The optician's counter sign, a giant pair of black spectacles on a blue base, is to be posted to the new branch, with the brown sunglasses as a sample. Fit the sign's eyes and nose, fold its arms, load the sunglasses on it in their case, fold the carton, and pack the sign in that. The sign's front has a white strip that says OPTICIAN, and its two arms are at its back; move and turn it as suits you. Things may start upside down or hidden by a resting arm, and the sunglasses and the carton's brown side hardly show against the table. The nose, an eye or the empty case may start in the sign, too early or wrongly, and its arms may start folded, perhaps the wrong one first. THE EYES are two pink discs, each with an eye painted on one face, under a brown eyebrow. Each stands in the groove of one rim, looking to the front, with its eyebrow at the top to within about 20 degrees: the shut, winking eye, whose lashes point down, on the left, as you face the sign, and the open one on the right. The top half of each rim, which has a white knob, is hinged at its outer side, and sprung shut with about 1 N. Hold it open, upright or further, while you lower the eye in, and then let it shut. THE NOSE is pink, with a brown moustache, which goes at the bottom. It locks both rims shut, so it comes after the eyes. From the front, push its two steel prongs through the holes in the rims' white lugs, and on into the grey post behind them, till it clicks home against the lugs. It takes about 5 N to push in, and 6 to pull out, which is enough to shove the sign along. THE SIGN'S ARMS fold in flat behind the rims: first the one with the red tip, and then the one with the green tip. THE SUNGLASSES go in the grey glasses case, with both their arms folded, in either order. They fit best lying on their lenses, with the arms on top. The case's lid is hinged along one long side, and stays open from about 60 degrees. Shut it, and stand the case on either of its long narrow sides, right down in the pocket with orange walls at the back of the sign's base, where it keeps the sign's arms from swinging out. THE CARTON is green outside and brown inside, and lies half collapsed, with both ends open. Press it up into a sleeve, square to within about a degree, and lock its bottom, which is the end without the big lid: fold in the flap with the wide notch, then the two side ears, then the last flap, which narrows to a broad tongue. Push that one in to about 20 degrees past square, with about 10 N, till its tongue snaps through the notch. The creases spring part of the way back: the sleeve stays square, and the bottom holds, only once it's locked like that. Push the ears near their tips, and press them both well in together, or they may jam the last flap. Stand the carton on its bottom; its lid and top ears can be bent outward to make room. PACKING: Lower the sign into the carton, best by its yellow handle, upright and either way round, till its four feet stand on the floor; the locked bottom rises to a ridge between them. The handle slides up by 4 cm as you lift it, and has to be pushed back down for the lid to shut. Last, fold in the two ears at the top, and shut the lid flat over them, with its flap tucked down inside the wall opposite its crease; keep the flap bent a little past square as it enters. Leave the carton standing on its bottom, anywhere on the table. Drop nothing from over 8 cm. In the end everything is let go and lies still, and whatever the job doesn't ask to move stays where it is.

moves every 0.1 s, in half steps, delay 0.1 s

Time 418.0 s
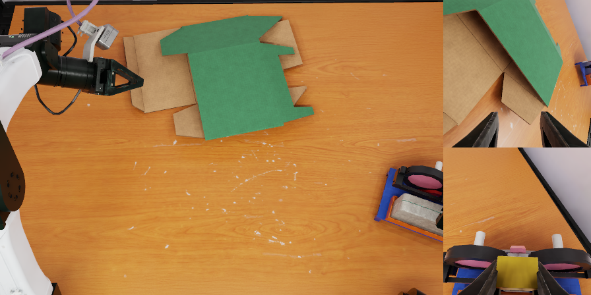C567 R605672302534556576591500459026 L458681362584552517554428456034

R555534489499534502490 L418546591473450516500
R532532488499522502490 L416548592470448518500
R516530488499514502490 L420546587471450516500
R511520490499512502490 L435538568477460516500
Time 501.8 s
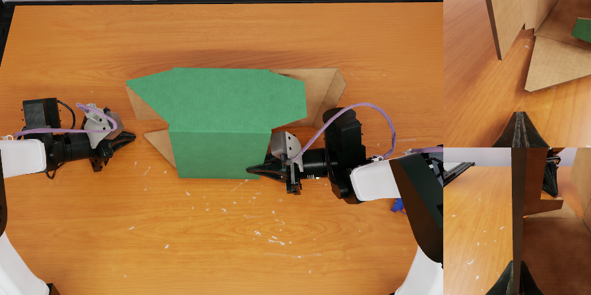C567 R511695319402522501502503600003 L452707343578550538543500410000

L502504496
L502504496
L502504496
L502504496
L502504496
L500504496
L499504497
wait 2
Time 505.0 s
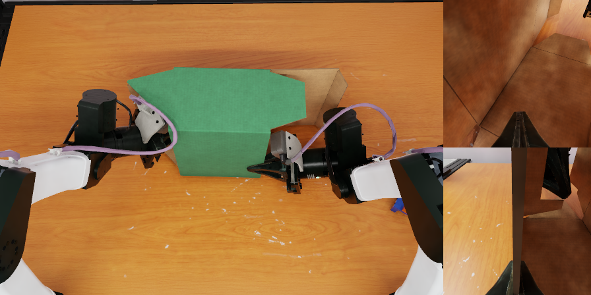C567 R512696320403523503504501600003 L481695340582544535541497409000

R496496494497496503498 L488474508508498497500
R496496494497496503498 L470464500507500499500
R496496494497496503498 L445452491507502499500
R496496494497496503498 L427438481507504499500
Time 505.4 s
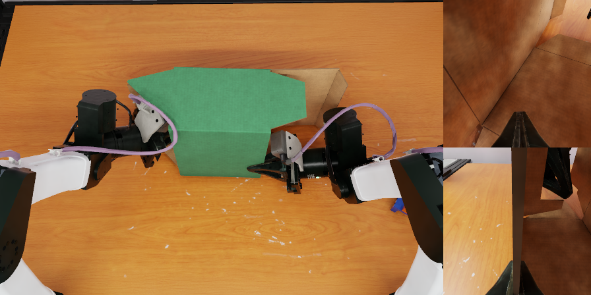C567 R512695320403523503504501600003 L481695341582544537542497409000

R496496494497496503498 L418430473510508498500
R498496495497496503498 L448448470507510499500
R498496495 L444444464503514497500
R497498497 L432434461503516499500
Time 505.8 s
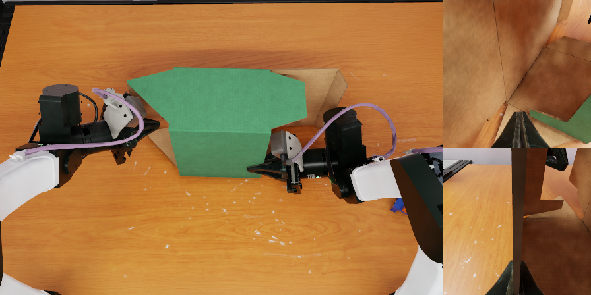C567 R512695319403523502503501600003 L468687340581544540545498411000

L423398470504518495500
L420362484511518496500
L441348485510524493500
L453354477504526491500
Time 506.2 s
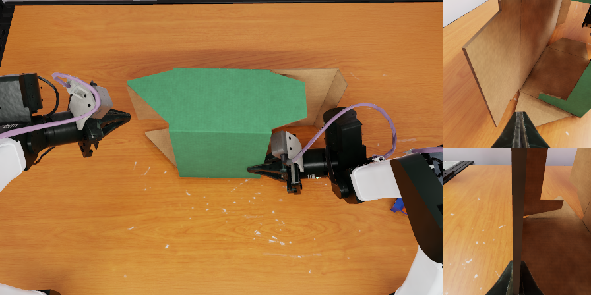C567 R512695319403522502502502600003 L455675340581544539543500410000

L471364472499522488500
L484376471492520488500
L506394472490516489500
L518396475490512489500
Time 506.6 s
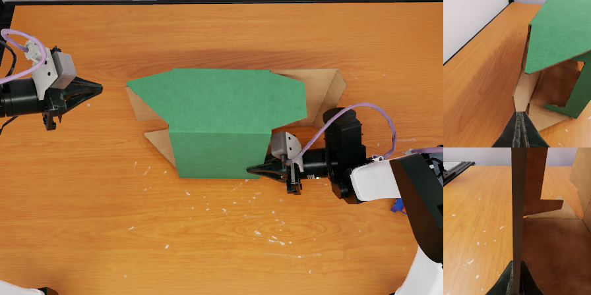C567 R511695319402522501502502600003 L448654342584542535536504407000

L533422480491508490500
L546442485492506492500
L561472492492504492500
L563482497495502496500
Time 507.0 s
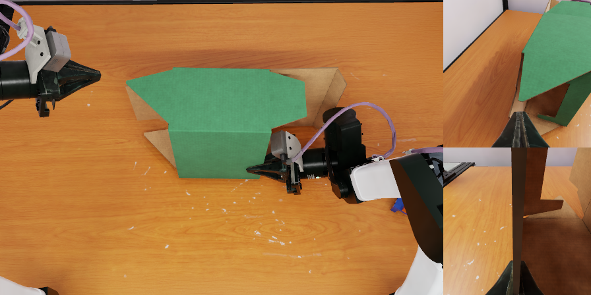C567 R511695319402522501502503600003 L452645341586542530533501406000

L545484502
L533488504
L526484505506496501500
L525484502506496501500
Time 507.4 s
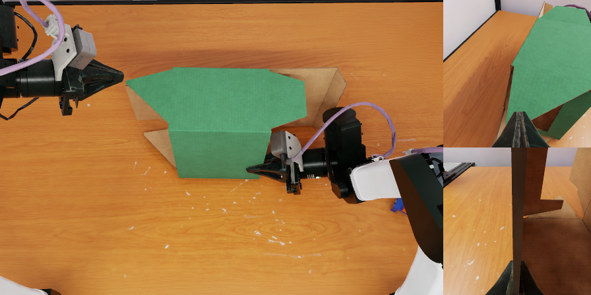C567 R511695319402522501502503600003 L460647342587542527532496405000

L525482502506498501500
L520482500506496501500
L516480498508496501500
L516482498506498501500
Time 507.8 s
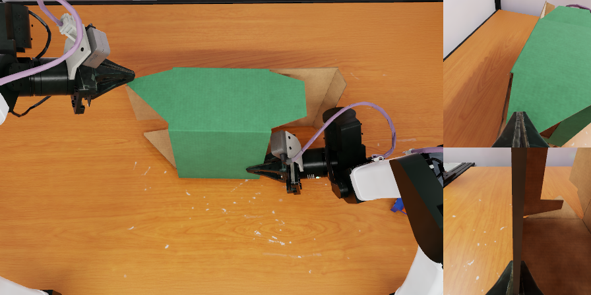C567 R511695319402522501502503600003 L464648343586542527532496405000

L516482498508498501500
L514480498509498500500
L508480497506498501500
L502478495507498499500
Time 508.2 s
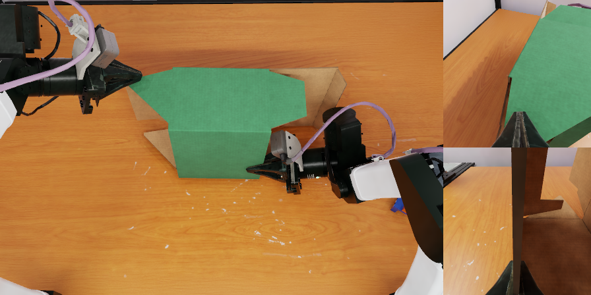C567 R511695319402522501502503600003 L467649344586543528532496405000

L500474496509498500500
L500474496509500500500
L499474493509500500500
L499476493507500499500
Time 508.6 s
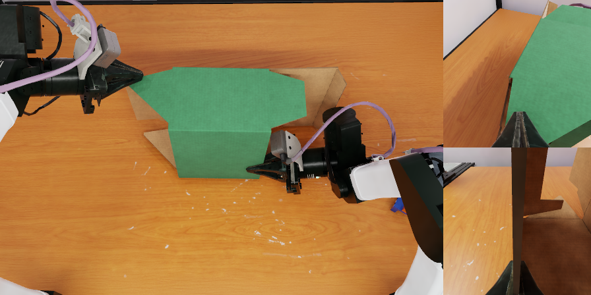C567 R511695319402522501502503600003 L467649344586543528533496406000

L499476493507500499500
L499476493507500499500
L499476493507500499500
L499476493507500499500
L499476493506500501500
L501480494
L499488497
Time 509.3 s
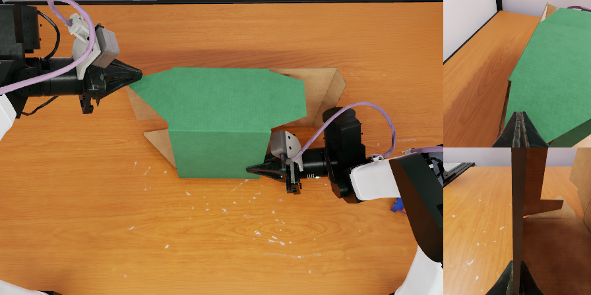C567 R511695319402522501502503600003 L467647343586542529533498406000

L500494500
L500496500
L500496500
L500496500
L500496500
L500496500
L500496500
L500496500
L500496500
L500496500
L494508499502496501500
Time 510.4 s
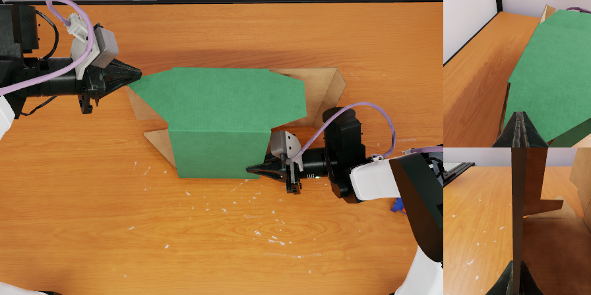C567 R511695319402522501502503600003 L467646343586542529533499406000

L490520498502492501500
L490540498502488501500
L491558500503486499500
L499566508503486499500
